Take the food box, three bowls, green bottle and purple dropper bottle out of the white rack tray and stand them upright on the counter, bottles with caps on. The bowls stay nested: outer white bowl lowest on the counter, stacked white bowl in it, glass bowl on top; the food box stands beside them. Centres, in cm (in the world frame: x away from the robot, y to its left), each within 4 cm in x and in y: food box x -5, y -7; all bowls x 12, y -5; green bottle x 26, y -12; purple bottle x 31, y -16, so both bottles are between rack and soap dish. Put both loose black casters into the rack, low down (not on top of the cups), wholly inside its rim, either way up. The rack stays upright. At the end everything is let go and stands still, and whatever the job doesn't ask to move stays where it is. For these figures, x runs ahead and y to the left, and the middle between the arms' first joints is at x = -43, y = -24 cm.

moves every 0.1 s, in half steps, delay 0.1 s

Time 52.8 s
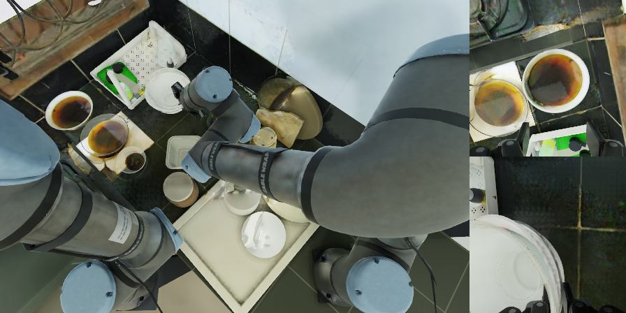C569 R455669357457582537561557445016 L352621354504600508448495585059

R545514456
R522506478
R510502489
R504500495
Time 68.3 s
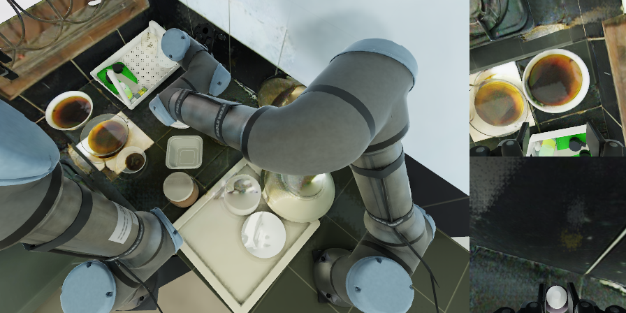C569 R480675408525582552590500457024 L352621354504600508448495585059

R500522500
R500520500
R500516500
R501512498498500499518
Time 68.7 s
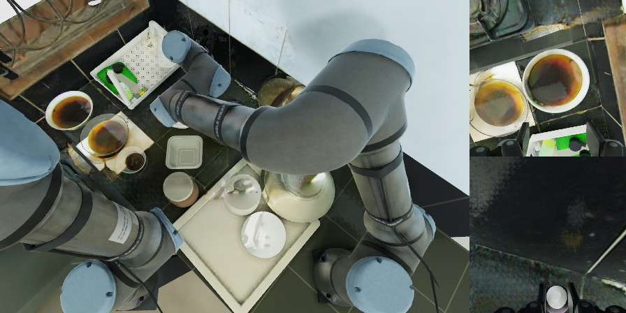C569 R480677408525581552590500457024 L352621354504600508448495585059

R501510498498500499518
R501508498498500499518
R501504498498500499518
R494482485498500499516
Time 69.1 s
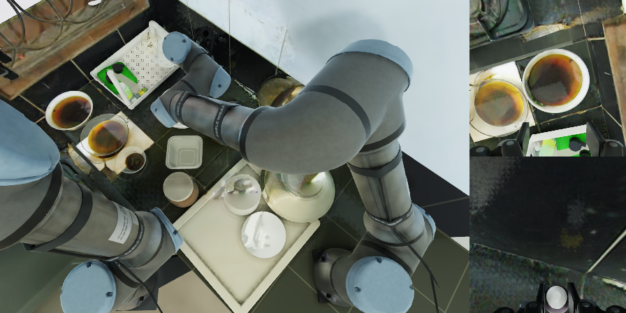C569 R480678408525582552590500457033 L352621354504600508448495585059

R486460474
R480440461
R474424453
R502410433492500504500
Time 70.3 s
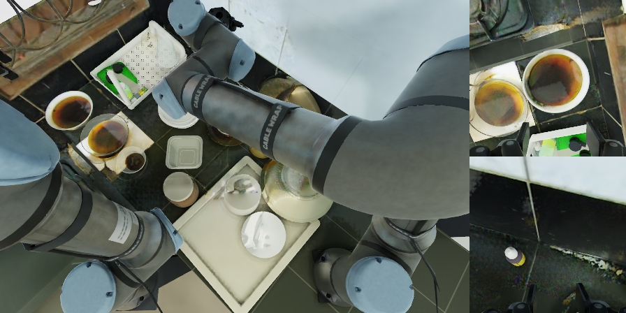C569 R489653386519590539590500456042 L352621354504600508448495585059

R585392390472498514500
R588388387469498515500
R569414412477498511500
R569412410477500511500
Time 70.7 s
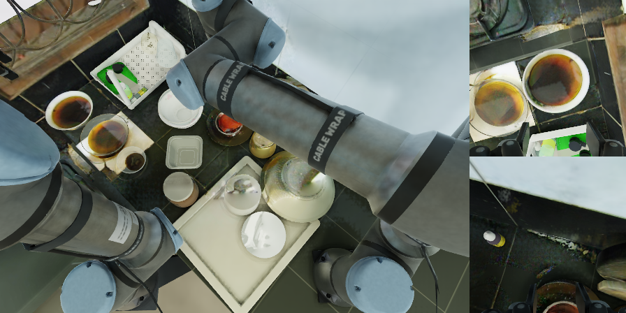C569 R499640372513595528590500457042 L352621354504600508448495585059

R572410409477500511500
R569412410477500511500
R568414414477500511500
R557430429482500509500
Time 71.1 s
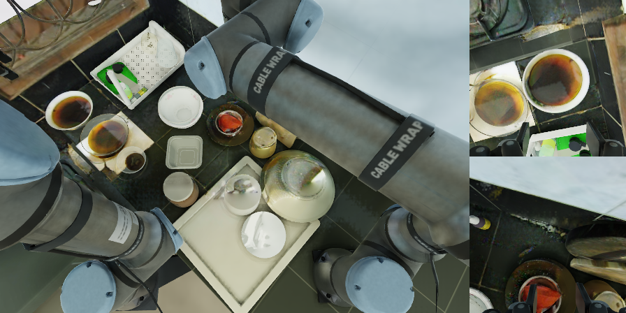C569 R508629362509598518590500457042 L352621354504600508448495585059

R545444444485500507500
R528460463492500506500
R517474476495500502500
R508484488
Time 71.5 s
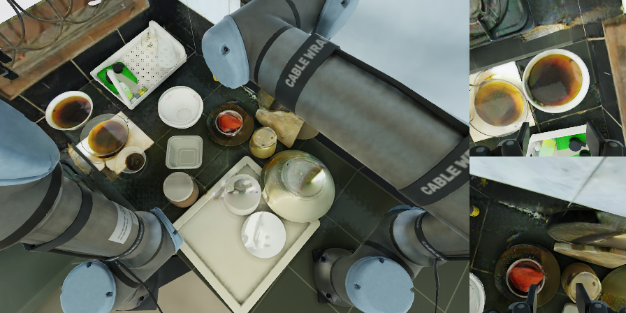C569 R514623354506599512590500456042 L352621354504600508448495585059

R505490493
R501492496
R501494498
R500494500
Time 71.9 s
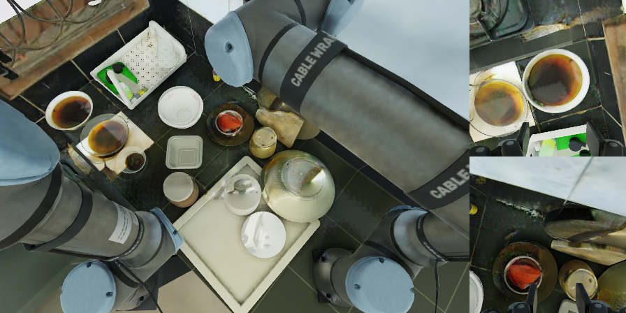C569 R514622353506599511590499456042 L352621354504600508448495585059

R500494500
R500496500
R500496500
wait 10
L521476465499516502500
L540450429499532504500
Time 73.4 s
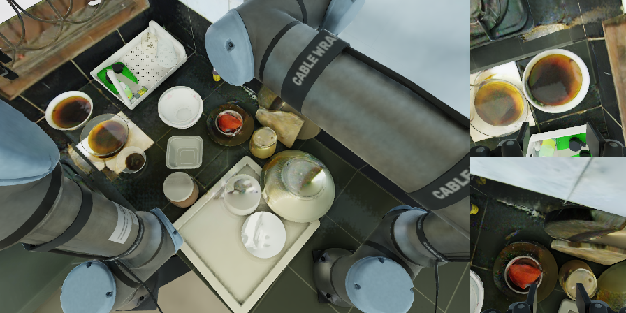C569 R514621353506599511590500457042 L352621354504600508448495585059

L539452431499532504500
L530460443499526504500
L519476464499516502500
L511488481499508502500
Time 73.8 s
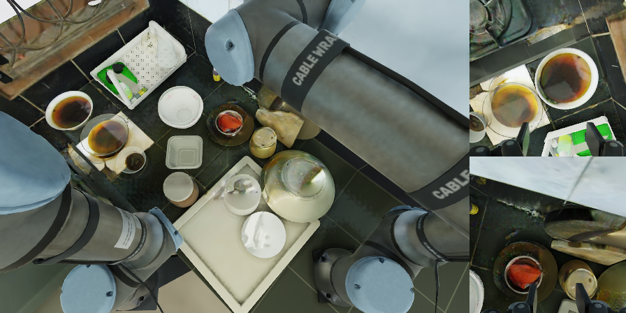C569 R514621353506599511590500457042 L356616347503600507458495591059

L505494491
L502498494
hold
hold
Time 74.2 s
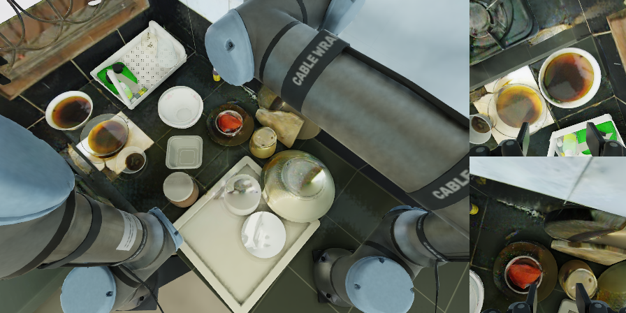C569 R514621353506599511590500457042 L357615345503600507461495592059

L504506506498504499500
L514522522497518501500
L528548546497538503500
L548580576495562507500
L571612601495584509500
L596640620494602511500
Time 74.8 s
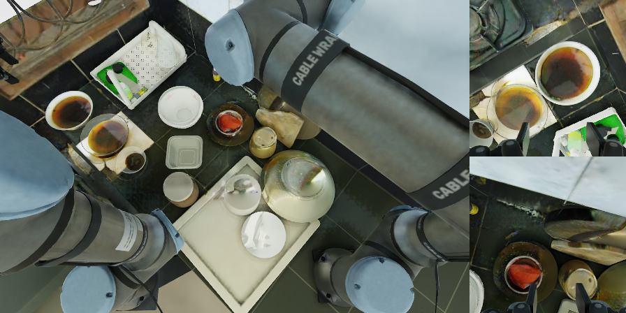C569 R514621353506599511590500457042 L360620350503600506474495596059

L618660630494616513500
L639672631494624513500
L612636598494598511500
L622636589492596510500
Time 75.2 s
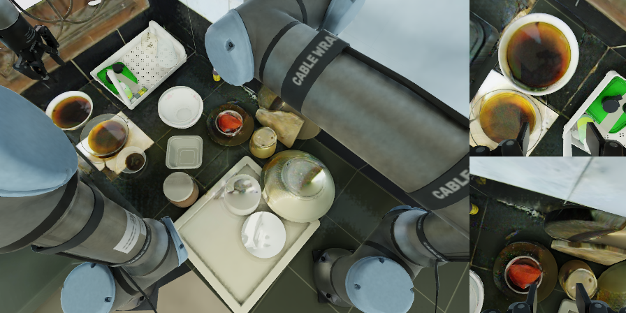C569 R514621353506599511590500457042 L373637365499600503519497598059

L623634579493594508500
L627632572493592508500
L621622561493584508500
L597596544495566507500
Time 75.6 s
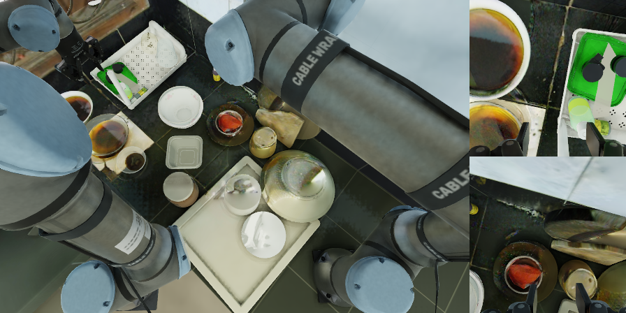C569 R514621353506599511590500457042 L385651374497600501552501586059

L567566527496544505500
L539540516497526501500
L521522507497514501500
L509512503500506500500
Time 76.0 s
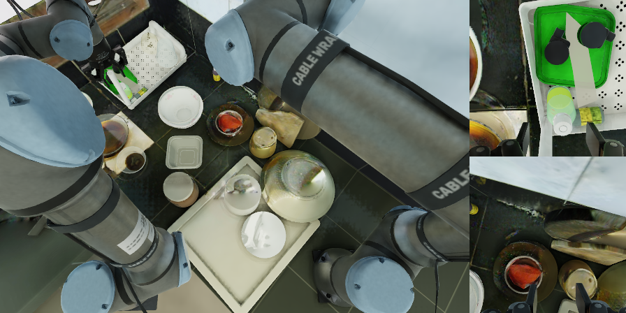C569 R514621353506599511590500457042 L396662379494600500572504569059

L506506502
L504504501
hold
hold
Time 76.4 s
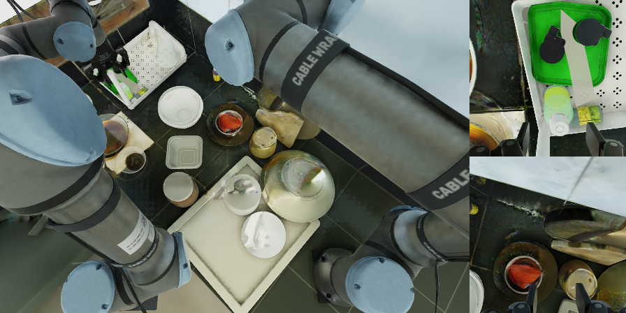C569 R514621353506599511590500457042 L397663380494600500574504568059

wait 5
L498512499
L498524499
L497536501
L497542501
L499546502
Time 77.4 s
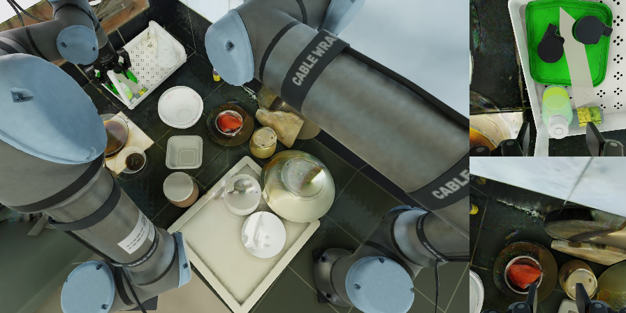C569 R514621353506599511590500457042 L398666380494600500574504568059

L499548502
L499548502
L499548502
L500540500
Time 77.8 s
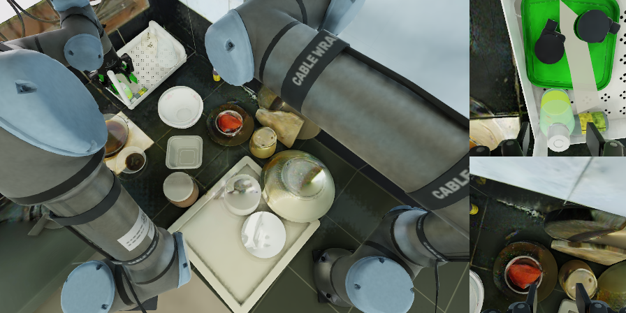C569 R514621353506599511590500457042 L397671380494600500574504568059

L500532500
L500520500500502500460
L498514499500502500460
L498508499500502500460
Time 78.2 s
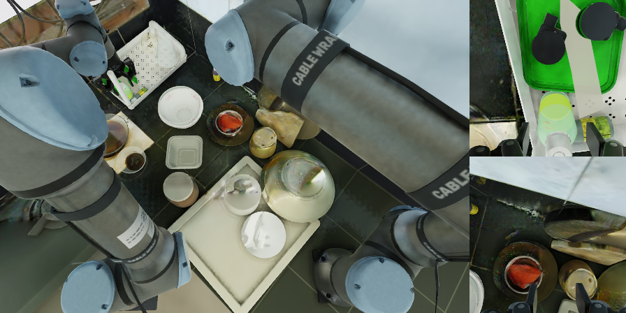C569 R514621353506599511590500457042 L397675380494600500574504568059

L498506499
L498502499500500500460
L498500499500500500467
L503480497500500500468
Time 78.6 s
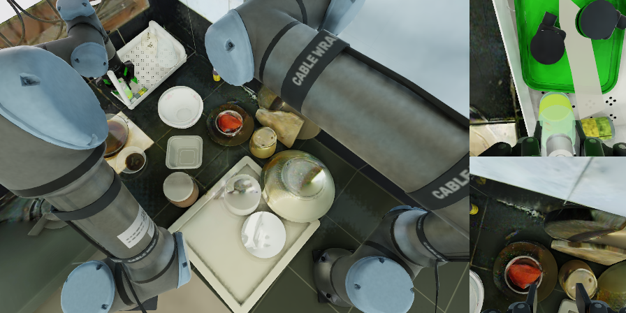C569 R514621353506599511590500457042 L398676380494600501574504567033

L506462494500500500468
L511442491
L514426490
L515420501498490495490
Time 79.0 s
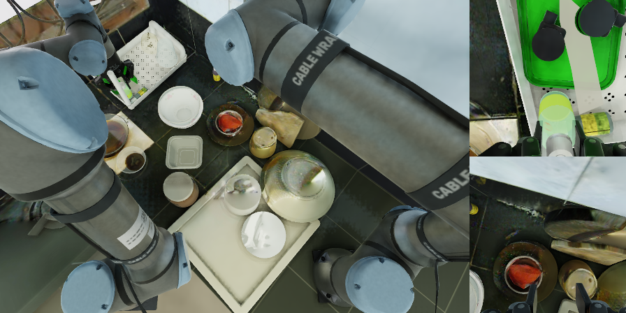C569 R514621353506599511590500457042 L398674379494600500574504567032

L513420511495480490490
L514420522493470485490
L514420528491464482490
L512428527491464482490
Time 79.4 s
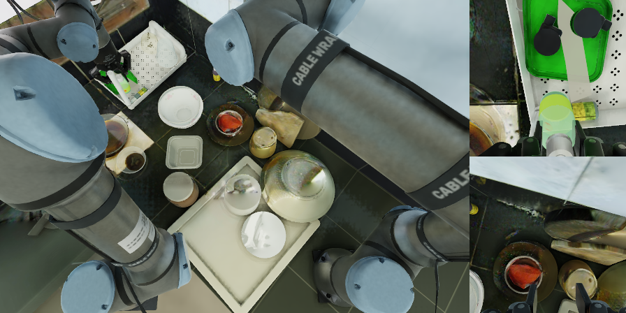C569 R514621353506599511590500457042 L400664380498600498570503572032

L510438525491468482490
L508452520492474487490
L505462517493480489490
L502474511496486492490
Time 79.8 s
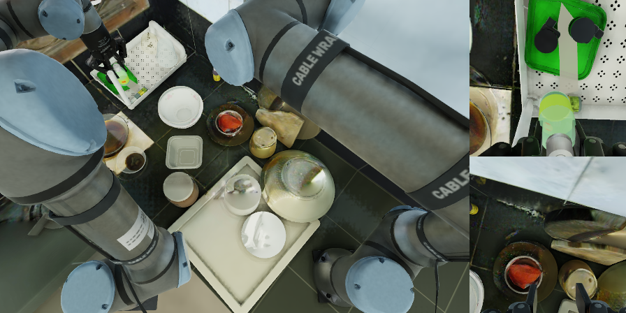C569 R514621353506599511590500457042 L402657383505600495560501580032

L500484506498492495490
L499490504
L497494501
L497496501
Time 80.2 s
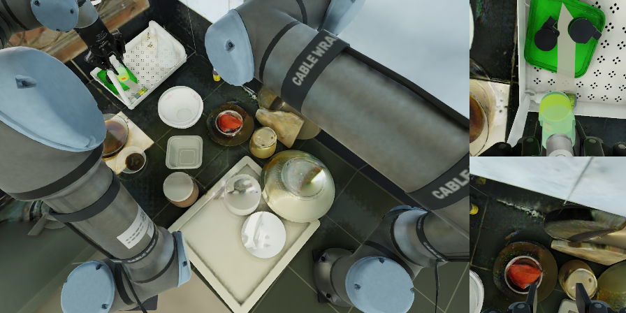C569 R514621353506599511590500457042 L402655384508599494556501583032

hold
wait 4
L517506506
L560522523501494498490
L627546544499490496490
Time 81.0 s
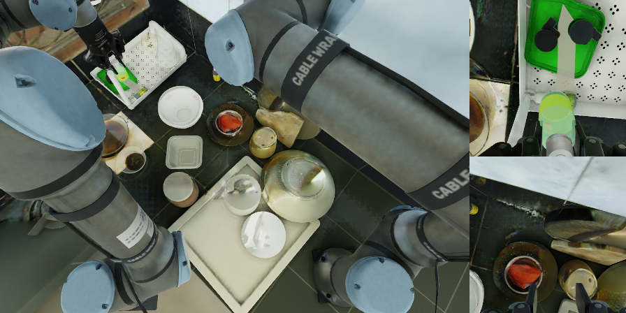C569 R514621353506599511590500457042 L402654384509599494555501583032

L698570563499484491490
L764592569498478489490
L721576553497482490490
L747584544495482490490
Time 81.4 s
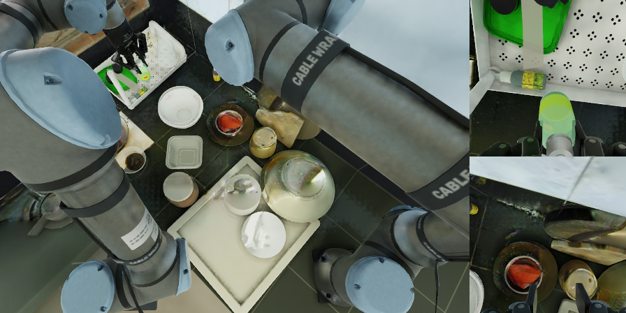C569 R514621353506599511590500457042 L418660390511599494551500586032

L753586529493482489490
L701568519494486492490
L694566508494486492490
L654552503496490494490
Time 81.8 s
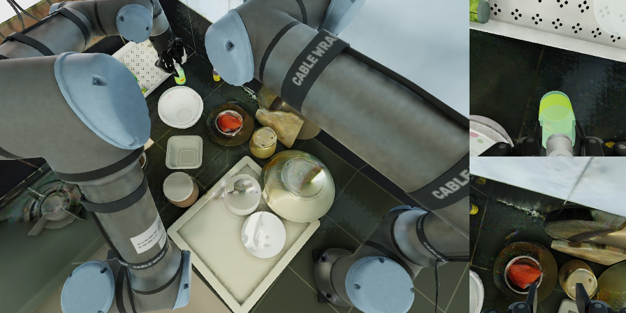C569 R514621353506599511590500457042 L450671395517598493544499590032

L608536500497492497490
L570524499
L539512499
L520506498
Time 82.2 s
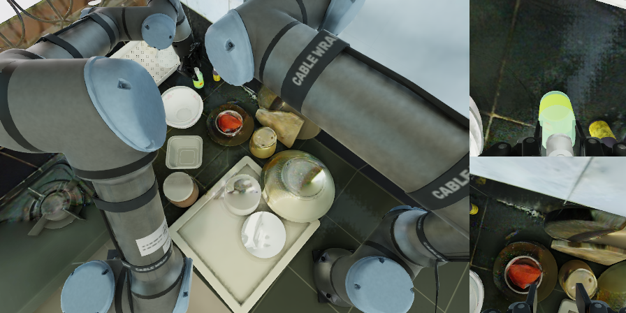C569 R514621353506599511590500457042 L464676396519598492540500591032

L511504500
L506502500
L504502499
hold
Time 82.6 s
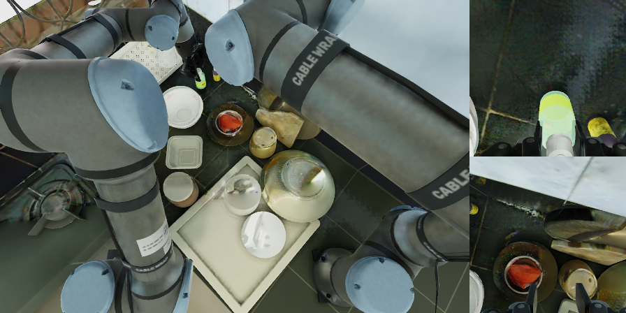C569 R514621353506599511590500457042 L466676395519598492540500592032

hold
L502508501
L502516501
L503520499
L503520499
L501516498
L501512498
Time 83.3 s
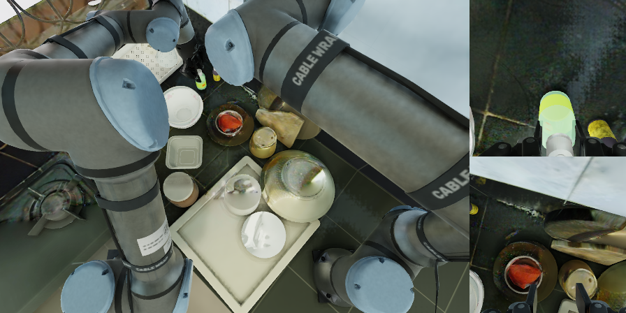C569 R514621353506599511590500457042 L466678396519598492540500592032

L501510498500500500520
L501508498500500500520
L501504498500500500520
L501502498500500500520
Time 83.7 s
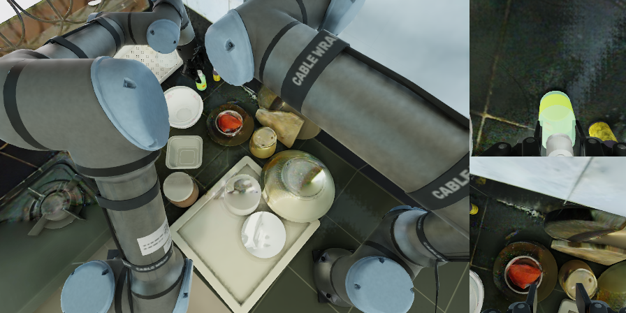C569 R514621353506599511590500457042 L466679396519598492540500592032

L496478501500500500517
L493452502
L488428504
L483408507
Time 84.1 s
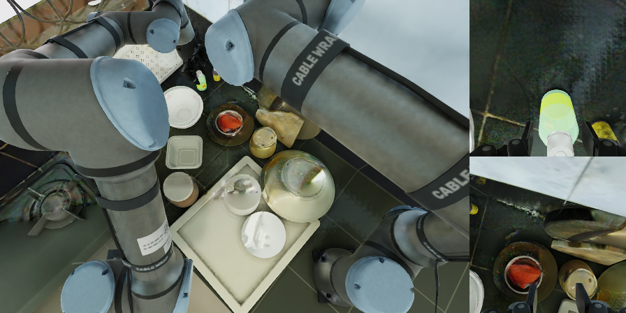C569 R514621353506599511590500457042 L466678396519598491540500592052

L486382485506502508500
L488360462509502518500
L492358449511500523500
L497364442512500527500
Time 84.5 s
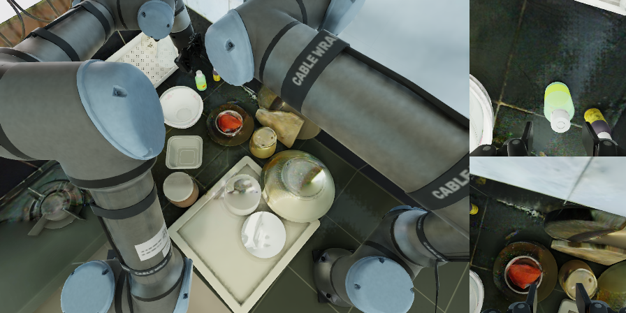C569 R514621353506599511590500457042 L464665395516598493540500592052

L499390447509500522500
L498414457508500520500
L500442470504500512500
L500464481504500508500
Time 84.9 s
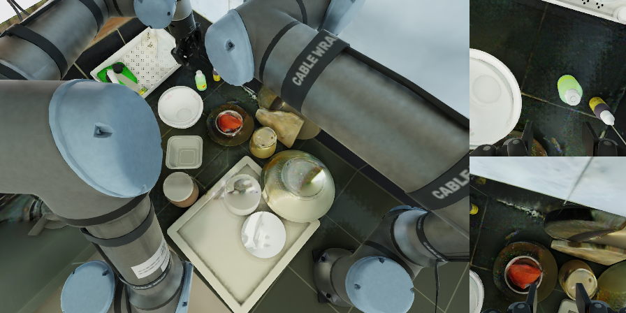C569 R514621353506599511590500457042 L464652389507600497540500592052

L500480489
L500490494
L499494496
L501496496
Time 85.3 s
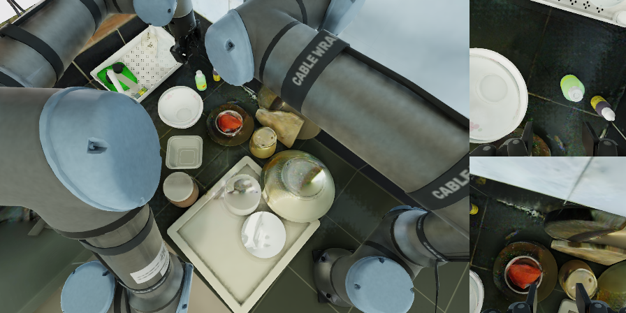C569 R514621353506599511590500457042 L464648387504600498540500592052

hold
hold
hold
hold
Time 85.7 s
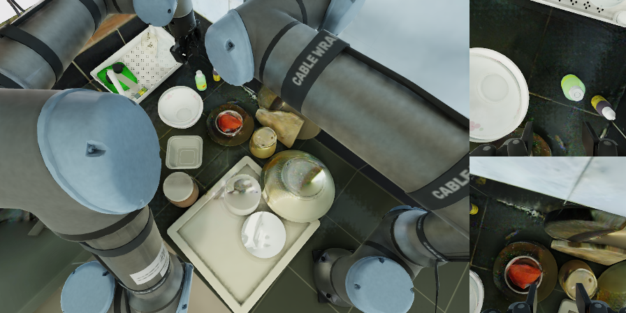C569 R514621353506599511590500457042 L464647387504600498540500592052

hold
hold
hold
hold
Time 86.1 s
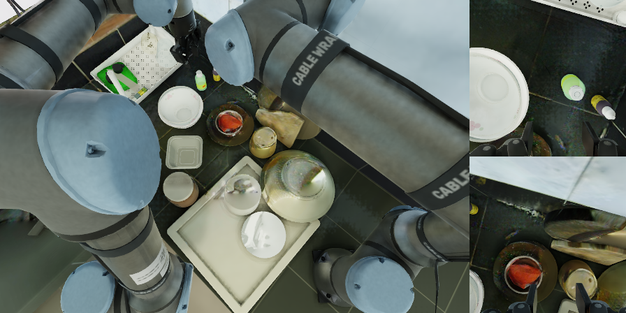C569 R514621353506599511590500457042 L464647387504600498540500592052

hold
hold
hold
hold
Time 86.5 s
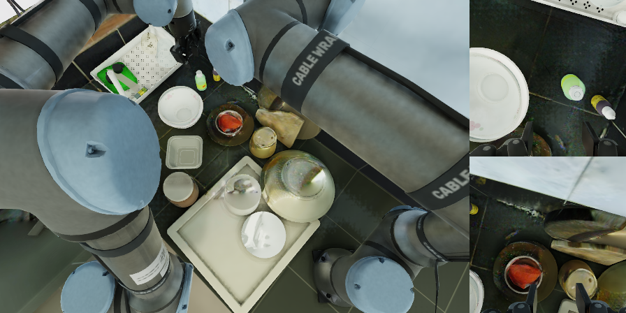C569 R514621353506599511590500457042 L464647387504600498540500592052

hold
hold
hold
hold
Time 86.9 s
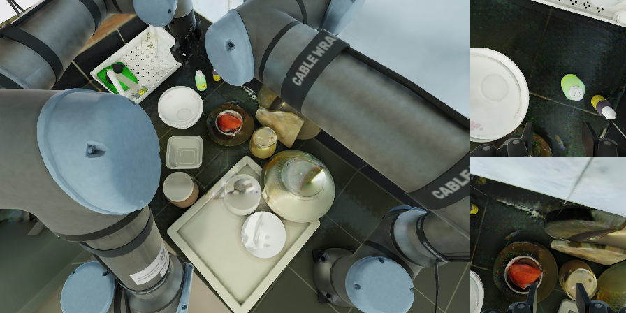C569 R514621353506599511590500457042 L464647387504600498540500592052

done
